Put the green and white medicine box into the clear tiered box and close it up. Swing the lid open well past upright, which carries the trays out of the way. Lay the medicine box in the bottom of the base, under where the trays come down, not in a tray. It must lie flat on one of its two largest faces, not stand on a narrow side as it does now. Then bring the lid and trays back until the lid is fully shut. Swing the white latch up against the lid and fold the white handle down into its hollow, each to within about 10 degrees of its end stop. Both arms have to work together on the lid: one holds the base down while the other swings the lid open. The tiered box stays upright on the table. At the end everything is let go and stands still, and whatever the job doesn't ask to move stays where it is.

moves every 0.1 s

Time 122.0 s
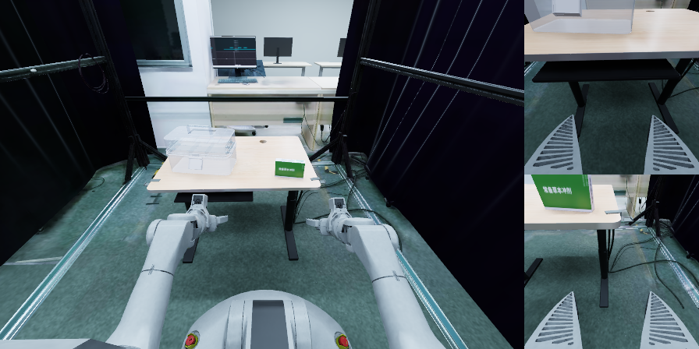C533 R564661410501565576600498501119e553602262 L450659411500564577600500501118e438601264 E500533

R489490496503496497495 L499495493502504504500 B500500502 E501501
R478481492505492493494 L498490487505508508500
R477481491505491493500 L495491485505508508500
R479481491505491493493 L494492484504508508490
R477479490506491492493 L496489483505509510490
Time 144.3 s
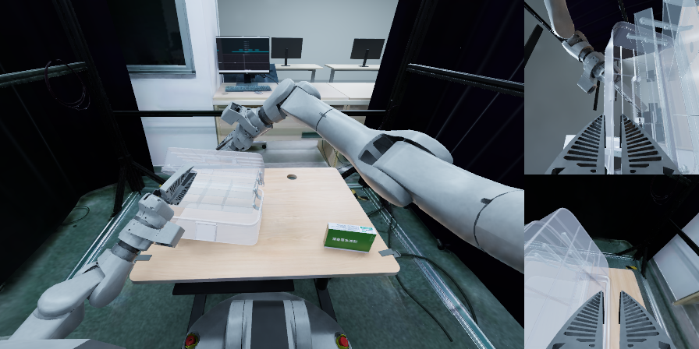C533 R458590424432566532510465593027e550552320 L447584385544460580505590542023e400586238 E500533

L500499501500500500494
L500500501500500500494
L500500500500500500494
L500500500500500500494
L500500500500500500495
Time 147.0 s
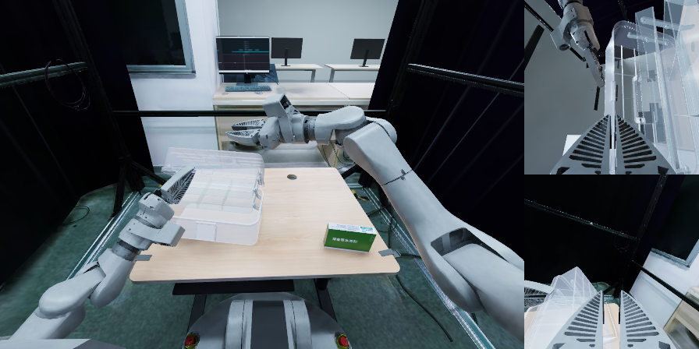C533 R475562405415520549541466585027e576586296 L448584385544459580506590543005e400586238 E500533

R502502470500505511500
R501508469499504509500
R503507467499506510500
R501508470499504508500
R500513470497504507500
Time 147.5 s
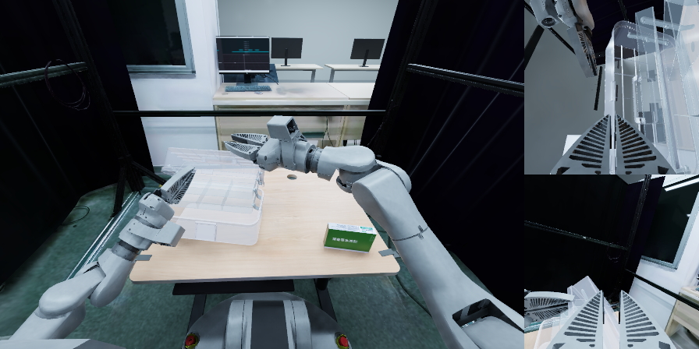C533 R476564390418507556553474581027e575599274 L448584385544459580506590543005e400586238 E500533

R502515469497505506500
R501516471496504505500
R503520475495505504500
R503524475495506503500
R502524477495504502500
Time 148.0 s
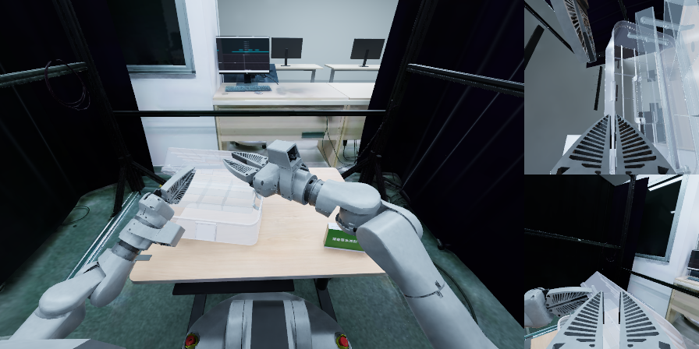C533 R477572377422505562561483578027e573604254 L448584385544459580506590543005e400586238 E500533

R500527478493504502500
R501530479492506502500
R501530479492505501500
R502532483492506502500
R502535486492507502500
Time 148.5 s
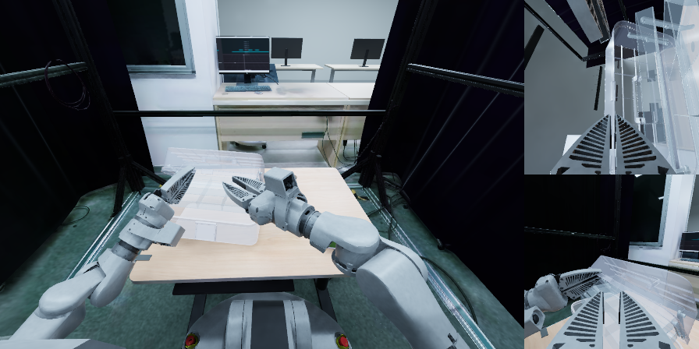C533 R477586368428511569568495573027e571604237 L448584385544459580506590543005e400586238 E500533

R501536485491507503500
R501522491495505502500
R503523493496505502500
R505531493496507503500
R504537490495508504500
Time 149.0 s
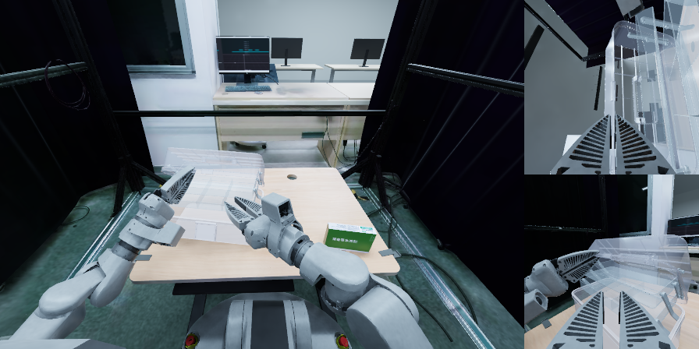C533 R478600363435514575576504565027e567602224 L448584385544459580506590543005e400586238 E500533

R502523493496505503500
R502520498497504502500
R503521502498505503500
R502522502497505503500
R502518501497504502500
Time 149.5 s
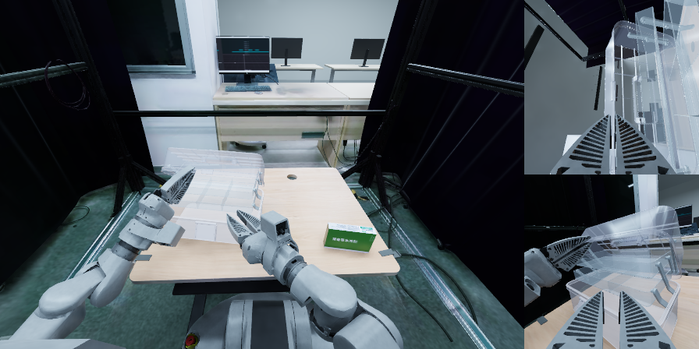C533 R479610363441515579580512558027e564600217 L448584385544459580506590543005e400586238 E500533

R501514501498503501500
R501511502
R501508504
R502506504
R501504504
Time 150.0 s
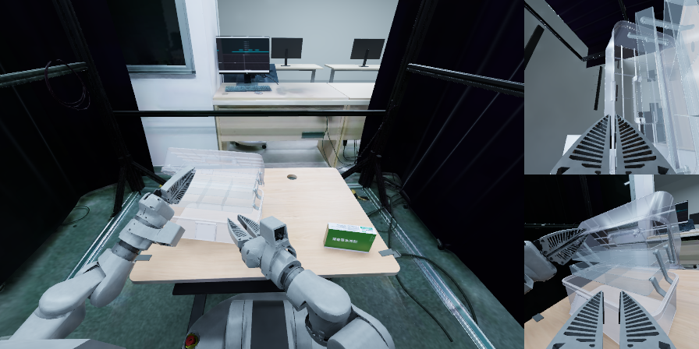C533 R479615364442517580581513557027e562600217 L448584385544459580506590543005e400586238 E500533

R501504503
R502504502
R502504501
R502505501
R502505501
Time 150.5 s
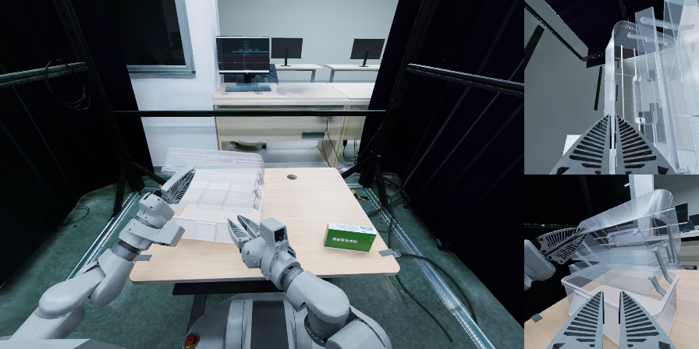C533 R479615365442515580581513557027e562601217 L448584385544459580506590543005e400586238 E500533

R502505501
R502505501
R502505500
R502504500
R502504500
R502504500
R501504500
R501504500
R501504500
R501504500
R501504500
R501504500
R501503500
R501502500
R501503500 L500498503
R501503500 L500496507499500500500
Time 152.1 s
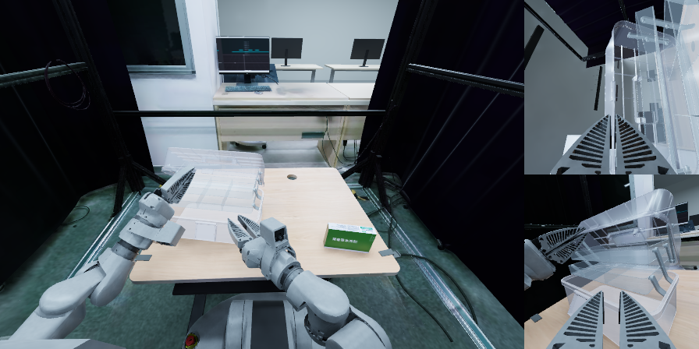C533 R479615365442515580581513557027e562601217 L448584385544459580505590543005e400586239 E500533

R501503500 L501492512497500500500
R501503500 L502488516496500500500
R501503500 L502485521496500501500
R501503500 L502484524496500501500
R501503500 L502486526494500501500
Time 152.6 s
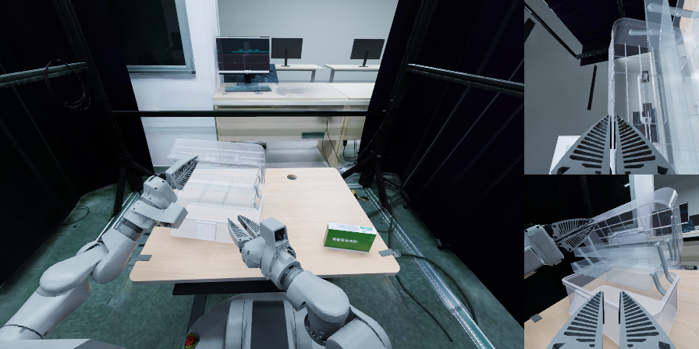C533 R479615365442515580581513557027e562601217 L449579394544465582505593537004e399585242 E500533

R501503500 L502487526492500501500
R501503500 L503489527491500501500
R501503500 L503490527491500502500
R501503500 L502492528490500502500
R501503500 L502493528488500502500
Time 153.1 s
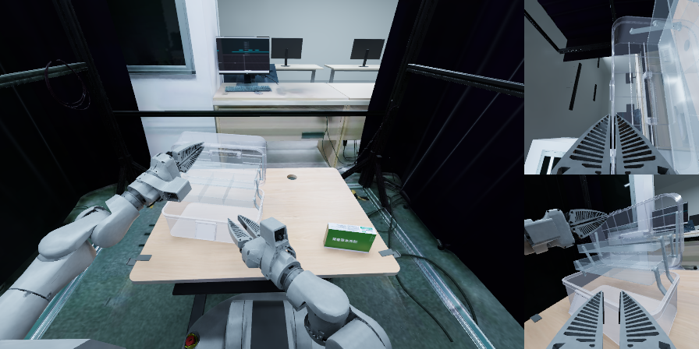C533 R479615365442515580581513557027e562601217 L451574408546482587503598519004e397583251 E500533

R501503500 L502496529486500502500
R501503500 L502497530485500502500
R501503500 L502500530484499503500
R501503500 L502501530484499503500
R501503500 L502503530484499502500
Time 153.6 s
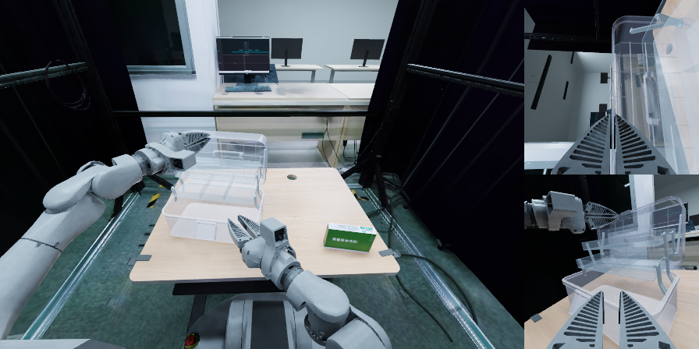C533 R479615365442515580581513557027e562601218 L452573421546506589500600494004e395578264 E500533

R501502500 L501505529484500502500
R501502500 L501507529484500503500e500477541
R501503500 L501509529483500503500
R501503500 L500511528482499502500
R501502500 L500512527483499502500
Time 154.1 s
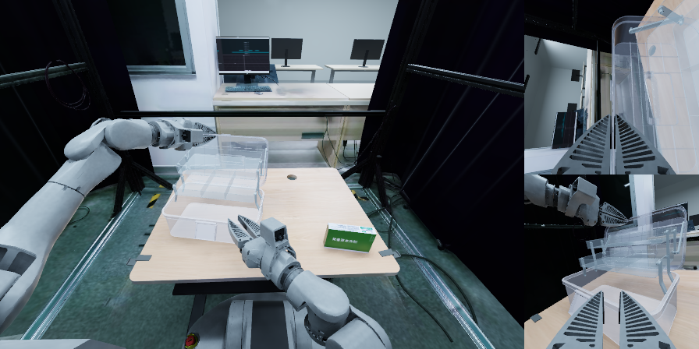C533 R479615365442515580581513557027e562601218 L454578436545535582496593462004e397566286 E500533

R501502500 L500514526483499502500
R501502500 L501515525482500502500
R501502500 L503514522483500502500
L505509519486501501500
L505499513493501500500
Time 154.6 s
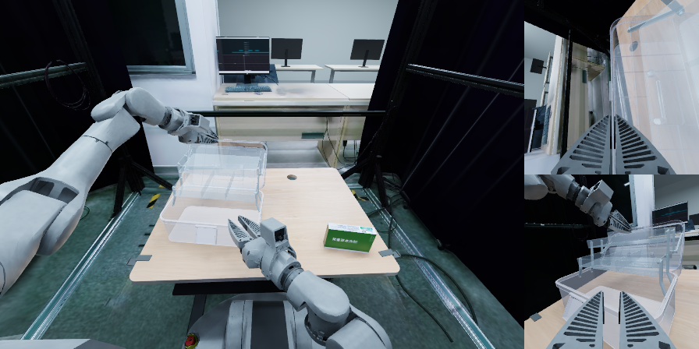C533 R479616365442516580581513557027e562601218 L454588446542560568492577437004e406551306 E500533

L505498511495501500500
L505501512494500500500
L505499512495500500500
L505497510496500499500
L504497509497500499500
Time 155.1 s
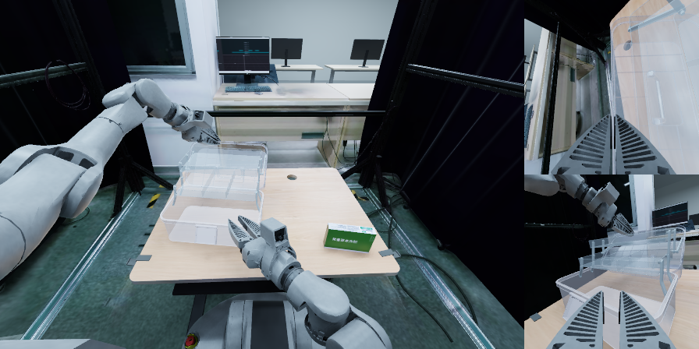C533 R479616365442516580581513557027e562601218 L454592450541568561492569428004e413540315 E500533

L504496509498501500500e511473512
L504495508499501500500e511474511
L503492506
L503493506500500498500
L504495507499500498500
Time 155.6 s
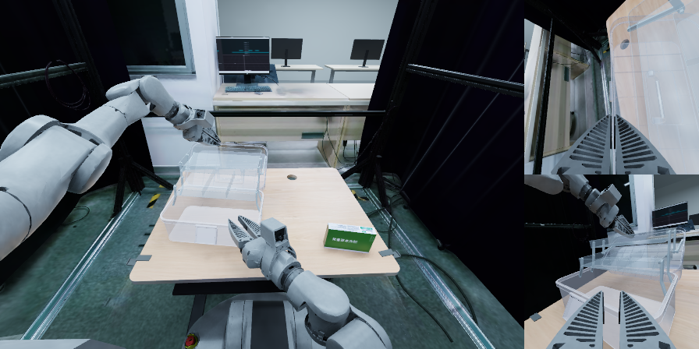C533 R479616365442516580581513557027e562601218 L454594451541571557491565425004e418531319 E500533

L504495508499500499500
L505493507
L505492506
L504492506
L503492506
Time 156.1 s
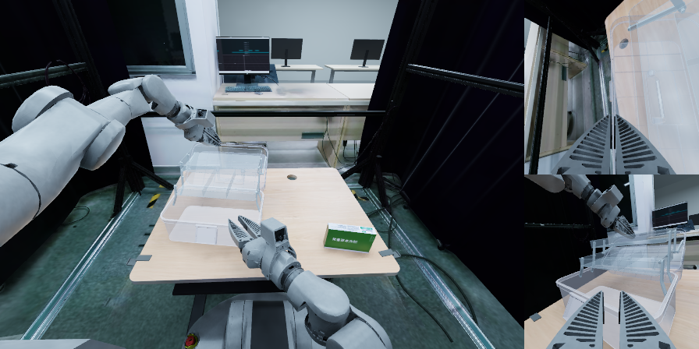C533 R479616365442516580581513557027e562601218 L455595452540572556491564424004e424522322 E500533

L503492505
L503492505
L502493505
L501495504
L500497503
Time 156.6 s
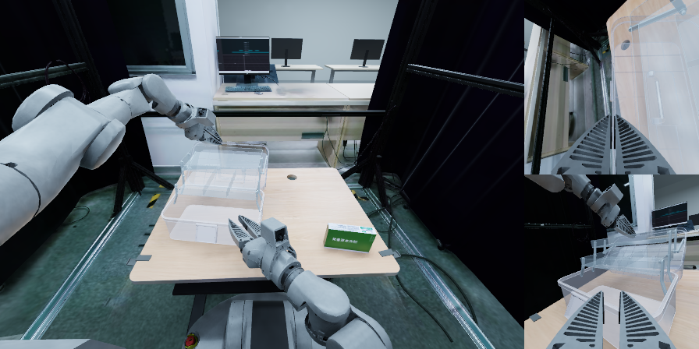C533 R479616365442516580582513557027e562601218 L456593452541572557491565424004e424522322 E500533

L500497503
L500497503
L500497503
L500497503
L500497503
L500497503
L500497503
L500497503
L500497503
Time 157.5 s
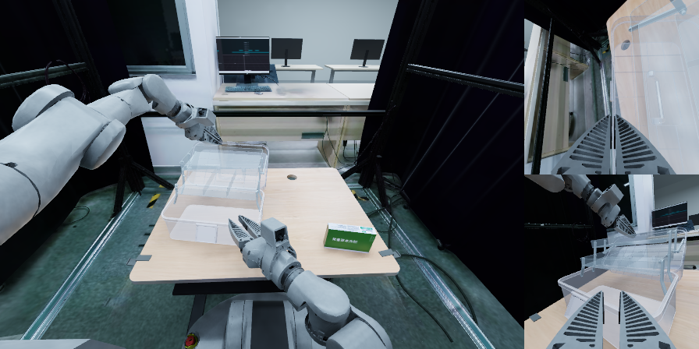C533 R479616365442516580582513557027e562601218 L456593452541571557491565425004e424522322 E500533

R502493499 L500497502
R504485500500499498500 L500497502
R515484501499494494507 L500499502
R525486502499490490507
R530487502499489488512
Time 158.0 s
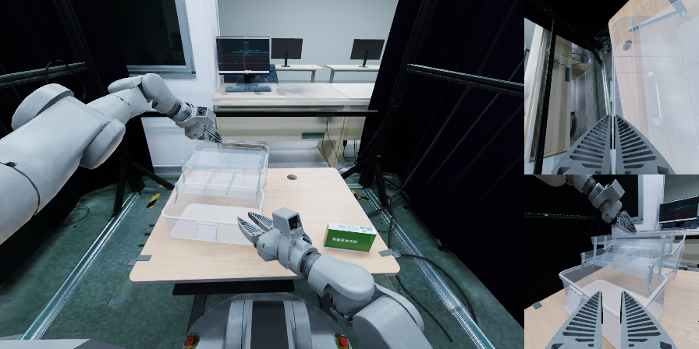C533 R488613365438525574578506563034e570602223 L456592453541571557491566425003e424522322 E500533

R530488500498488487510
R518490500499492491506
R519491501500492491509
R527493501498489488509
R520493503499492491505
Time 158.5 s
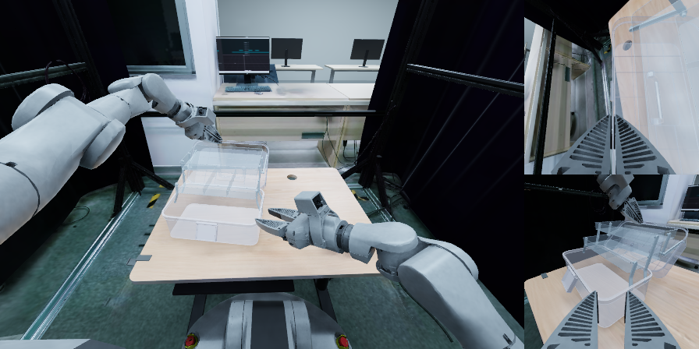C533 R502612366434541563567496574047e585601238 L456592453541571557491566425003e424522322 E500533

R520493502499492490509
R527496500497490487509
R521494503499493491505
R521495503499493491500
R527499500497491487500
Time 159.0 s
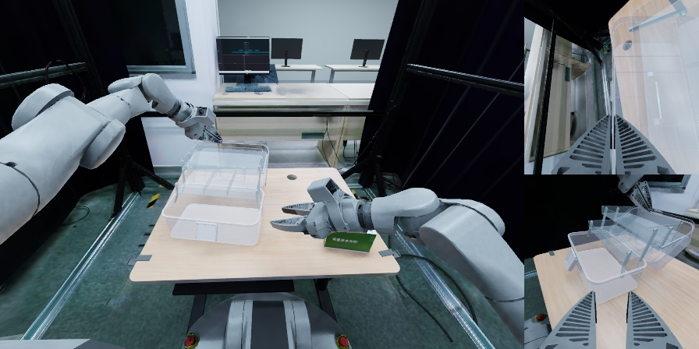C533 R514612365435556551555489583055e598595253 L456592453541571557491566425003e424522322 E500533

R523496504499494490500
R523496503498494490500
R529499500496491487500
R522498503498494490500
R524497503498494490500
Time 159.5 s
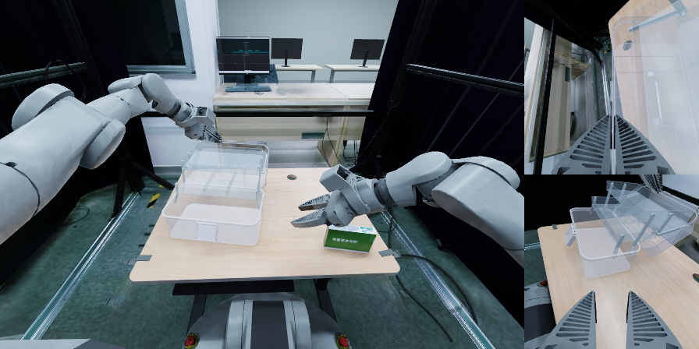C533 R527613365442571540543485589055e611583266 L456592453541571557491566425003e424522322 E500533

R528501497496491488500
R525496503498494490500
R526496504499494490500
R532499500497493487500e520462516
R527496503499494489500e517466514
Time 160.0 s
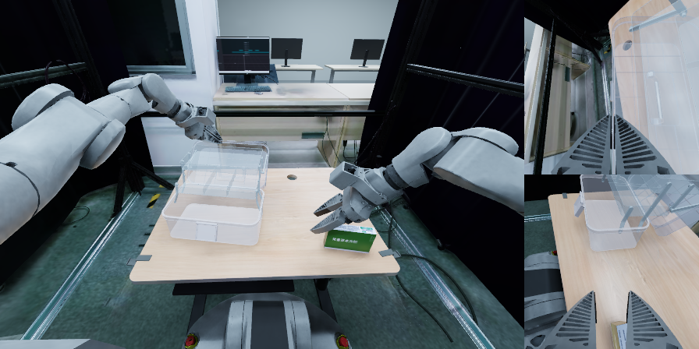C533 R541615364453584528530485594055e620568274 L456592453541571557491566425003e424522322 E500533

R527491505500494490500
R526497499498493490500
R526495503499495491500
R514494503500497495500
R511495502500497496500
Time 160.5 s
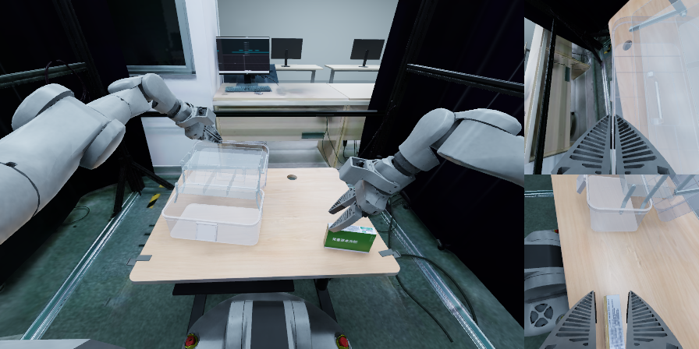C533 R552615363463590522521484597055e624558278 L456592453541571557491566425003e424522322 E500533

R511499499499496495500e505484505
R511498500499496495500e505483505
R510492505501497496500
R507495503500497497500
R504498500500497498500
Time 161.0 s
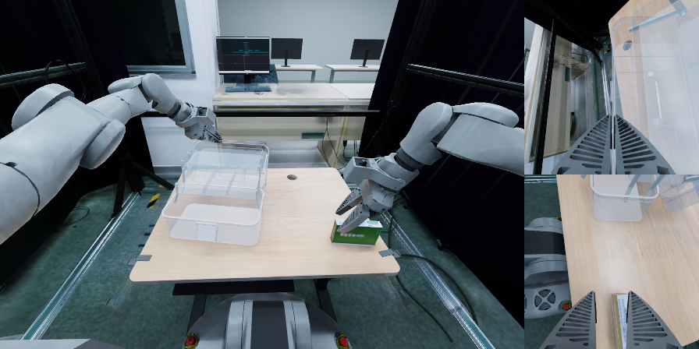C533 R558615363469593519516485598055e626553279 L456592453541571557491566425003e424522322 E500533

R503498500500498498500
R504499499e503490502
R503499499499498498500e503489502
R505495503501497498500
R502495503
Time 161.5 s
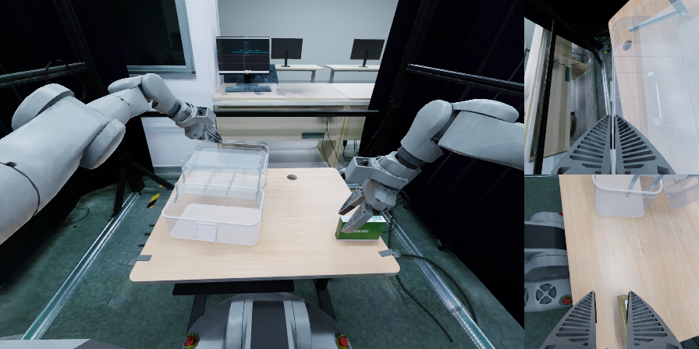C533 R560615363471594518514486598055e626551280 L456592453541571557491566425003e424522322 E500533

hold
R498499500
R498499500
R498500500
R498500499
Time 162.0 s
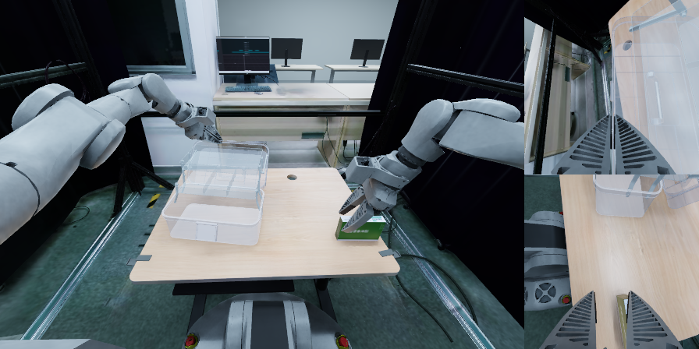C533 R561615363471594518513485598055e627550279 L456592453541571557491566425003e424522322 E500533

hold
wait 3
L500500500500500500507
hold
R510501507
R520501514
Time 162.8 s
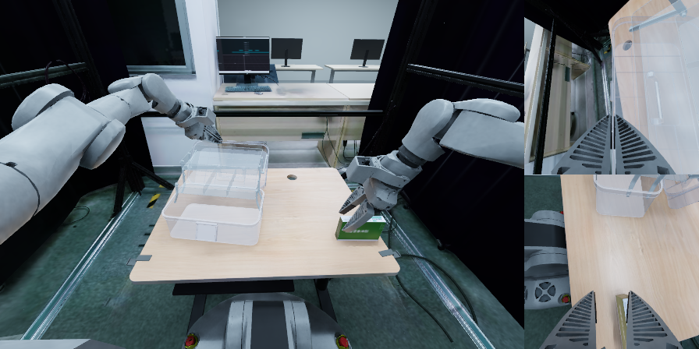C533 R562615364471594517512485598055e627550280 L456592453541571557491566425003e424522322 E500533

R526500518500501500507
R527500518500501500507
R520505515500501500506
R512510512
R502517508e498500504
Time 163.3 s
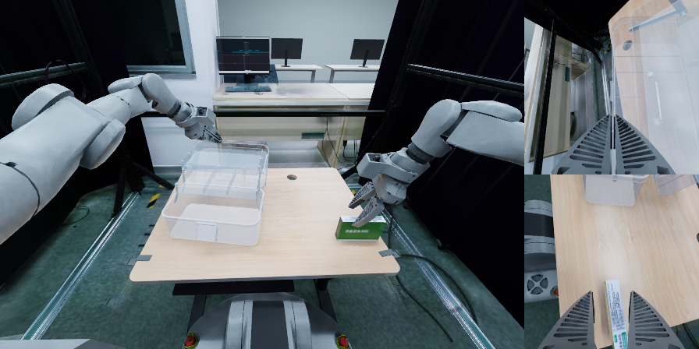C533 R571618371472594517512486598062e626551280 L456592453541571557491566425003e424522322 E500533

R496523506e498502504
R493519509
R492522507
R496516503500500500494
R499507500499500500494
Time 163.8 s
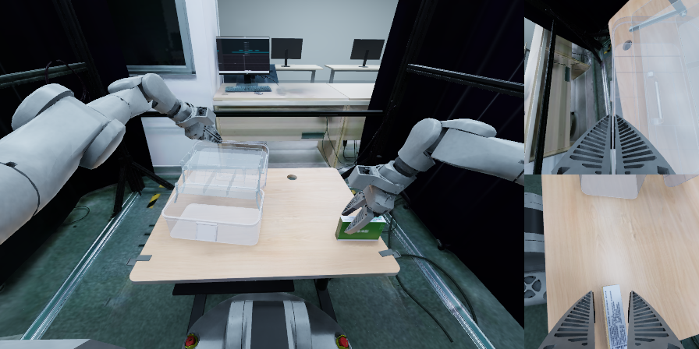C533 R569627373471594518512485598058e625553281 L456592453541571557491566425003e424522322 E500533

R501502501500501500488
R500501500500501500488
R501500500500501500488
R501501500500500500488
R501501500500500500488
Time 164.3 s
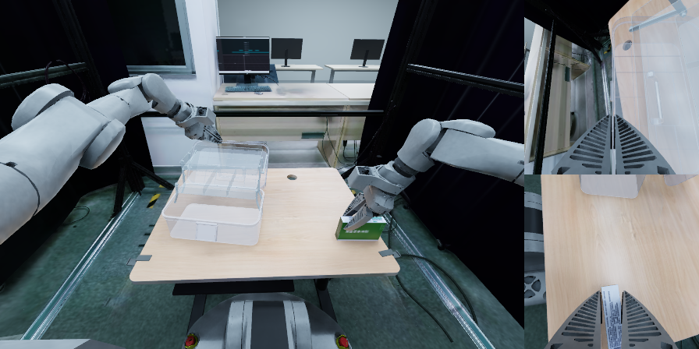C533 R569627373472594518512485598032e625553281 L456592453541571557491566425003e424522322 E500533

R501500501500500500488
R501500501500500500488
R500500501500500500488
R500500500500500500488
R500500500500500500494
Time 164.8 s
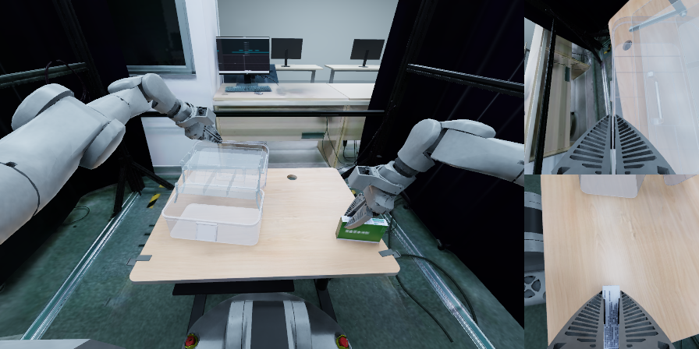C533 R569627373472594518513485598023e625553281 L456592453541571557491566425003e424522322 E500533

R500500500500500500488
R500500500500500500494
R500500500500500500494
R493488500500500500494
R487476499500500501504
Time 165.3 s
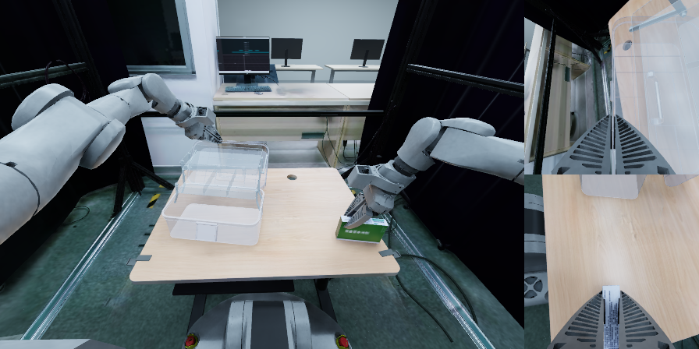C533 R567625373472594517513486598023e625553282 L456592453541571557491566425003e424522322 E500533

R477472501502499502500
R470476500502498502500
R476485499e499492507
R476485499502499502500e499491507
R473479502504499502500
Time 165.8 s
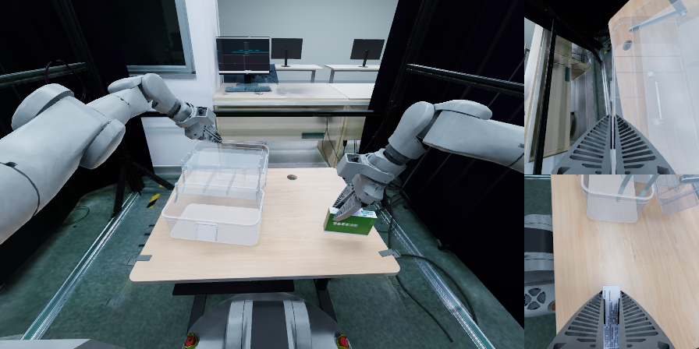C533 R555616372468593519511484598023e624550286 L456592453541571557491566425003e424522322 E500533

R479485501
R476486500502499502500
R471482499502499502500
R477486499
R475485499502498502500e497492510
